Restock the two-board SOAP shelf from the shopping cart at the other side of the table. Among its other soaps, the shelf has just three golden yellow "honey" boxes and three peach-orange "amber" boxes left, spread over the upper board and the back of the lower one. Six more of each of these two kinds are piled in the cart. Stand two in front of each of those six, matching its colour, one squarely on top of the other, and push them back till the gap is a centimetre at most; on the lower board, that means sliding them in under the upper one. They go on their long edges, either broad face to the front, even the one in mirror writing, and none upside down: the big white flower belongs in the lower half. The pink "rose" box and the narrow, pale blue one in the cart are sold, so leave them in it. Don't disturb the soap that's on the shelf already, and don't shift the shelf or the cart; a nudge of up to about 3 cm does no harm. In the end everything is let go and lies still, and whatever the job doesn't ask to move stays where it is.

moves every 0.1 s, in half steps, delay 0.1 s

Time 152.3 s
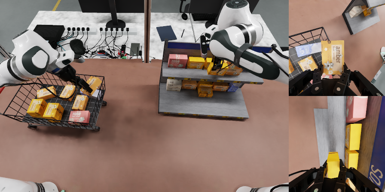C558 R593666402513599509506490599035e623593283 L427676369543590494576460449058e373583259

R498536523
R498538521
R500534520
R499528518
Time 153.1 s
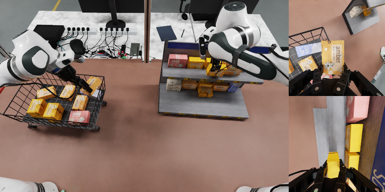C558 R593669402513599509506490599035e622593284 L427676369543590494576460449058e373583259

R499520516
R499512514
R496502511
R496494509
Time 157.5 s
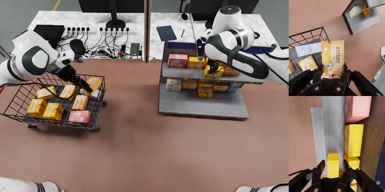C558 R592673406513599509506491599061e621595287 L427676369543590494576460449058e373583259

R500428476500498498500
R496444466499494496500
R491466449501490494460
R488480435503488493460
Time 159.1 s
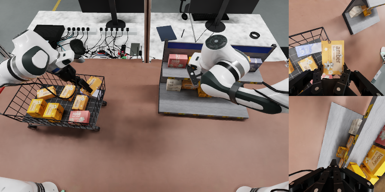C558 R583680382523595522474484595000e624587266 L427676369543590494576460449058e373583259

R510562478511472480500
R509562480511472480500
R507564481511474482500
R505566483511474482500
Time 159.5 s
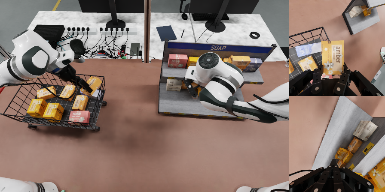C558 R583691379527592529459484590000e624587266 L427676369543590494576460449058e373583259

R501570486511476482500
R500572490511476482500
R498576498511476482500
R497578507511474482500
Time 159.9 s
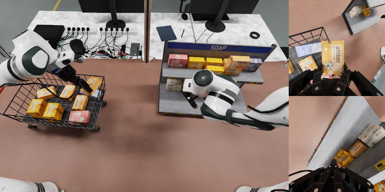C558 R584701377531588536447484583000e623587267 L427676369543590494576460449058e373583259

R497578517509474480500
R496576525509474480500
R497570537509476480500
R496566547509476480500
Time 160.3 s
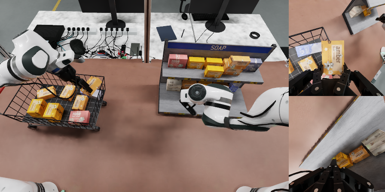C558 R585713379534583544435488575000e620589273 L427676369543590494576460449058e373583259

R497560560509478480500
R496556570507478481500
R495554576507478481500
R494554576509478480500
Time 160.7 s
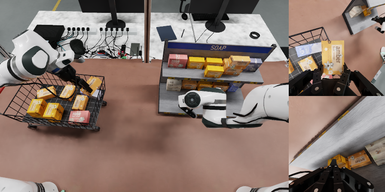C558 R586722385537579549426494567000e616593281 L427676369543590494576460449058e373583259

R494552576507480482500
R493548574508484486500
R495542572506488489500
R495536572507490493500
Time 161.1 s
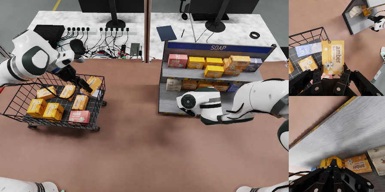C558 R587729393540575553420500560000e613599290 L427676369543590494576460449058e373583259

R496530570507492495500
R498526565506492497500
R495518552506494499500
R496514547504494499500
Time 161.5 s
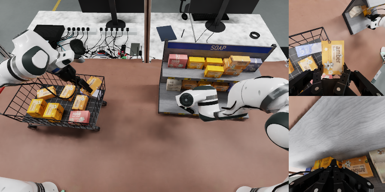C558 R588734401540573555419501558000e611604296 L427676369543590494576460449058e373583259

R496510543504496499500
R495508541504494499500
R497508539502494500500
R499510537502494500500
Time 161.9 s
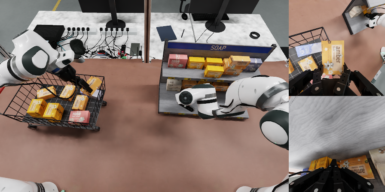C558 R589735405541573556419500559000e610606299 L427676369543590494576460449058e373583259

R499508537502494500500
R497508531
R497506531502494500500
R497506531502494500500
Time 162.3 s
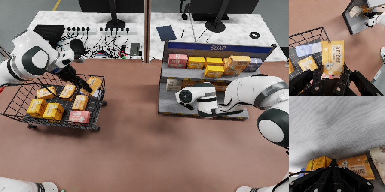C558 R589736408540573556419500559000e610608300 L427676369543590494576460449058e373583259

R497506527502494500500
R498504523502494500500
R497504519502494498500
R497504517502494498500
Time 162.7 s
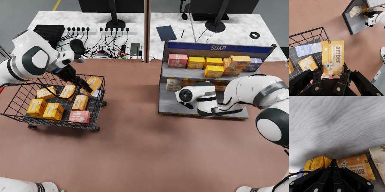C558 R589736410540572556419500559000e609609301 L427676369543590494576460449058e373583259

R497502517502494498500
R497502517
R497502517
R497502515
R497502515
R498502513
R498502511
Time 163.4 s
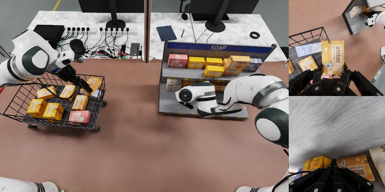C558 R589736410540572556418500558000e609609302 L427676369543590494576460449058e373583259

R498500511
R497502509
R497502505
R494502503
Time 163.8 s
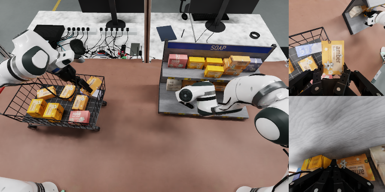C558 R589736412540571557418501557000e609610302 L427676369543590494576460449058e373583259

R494502501
R494500501
R494500501
R494500501
R494500499
R494502499
R496502501
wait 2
R506500499
R514500499
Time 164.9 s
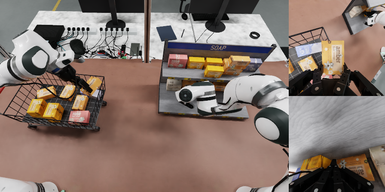C558 R589736412540571557418501557000e610610302 L427676369543590494576460449058e373583259

R521500494
R528502487
R531502478
R533500470
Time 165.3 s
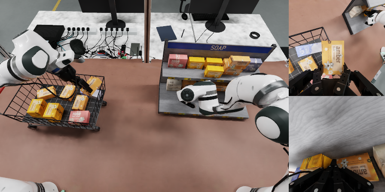C558 R592737413540571558417501556000e611610303 L427676369543590494576460449058e373583259

R536496465
R540492462
R543488458
R547484455
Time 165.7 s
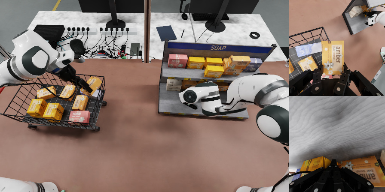C558 R595739412539572558416502555000e612610303 L427676369543590494576460449058e373583259

R548484453
R550484450
R548484451
R544484451
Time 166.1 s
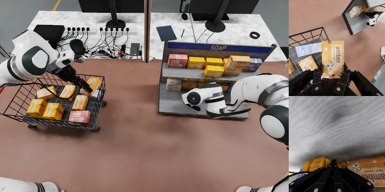C558 R599739409539572558416502555000e613608301 L427676369543590494576460449058e373583259

R537484457501504504500
R533484459
R532484462
R532484462
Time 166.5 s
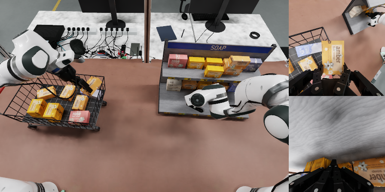C558 R603739406539572558416502555000e615606300 L427676369543590494576460449058e373583259

R530484464
R530484464502506502500
R530484464502506502500
R525484467
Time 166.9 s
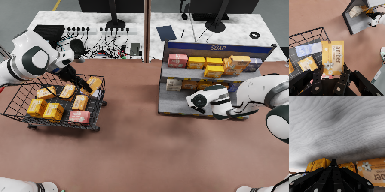C558 R605739405539572558416501555000e616605299 L427676369543590494576460449058e373583259

R521484470
R519484472
R517484472
R518484474
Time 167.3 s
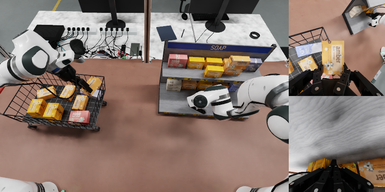C558 R606739404539572557416502555000e616604299 L427676369543590494576460449058e373583259

R518484474
R518484474
R518484474
R518484474
R514484477
R507486482
R501490492
